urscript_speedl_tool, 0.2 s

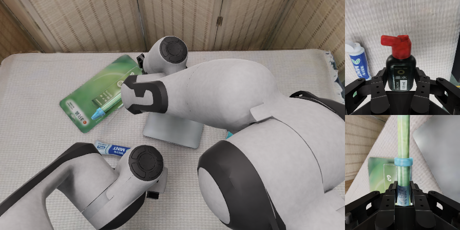R -115 749 497, -32 87 37, 60 48 -63, 19. L -174 754 118, -34 94 4, -14 -1 -99, 45. Camera 863, -3 91 41, 100 3 0

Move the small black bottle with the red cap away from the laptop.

speedl(in_tool([0.000, 0.004, 0.005, 0.00, 0.03, 0.02]), a=5) # right
rq_move(255) # right
speedl(in_tool([0.000, 0.000, 0.008, -0.02, 0.01, 0.01]), a=5) # left
rq_move(239) # left
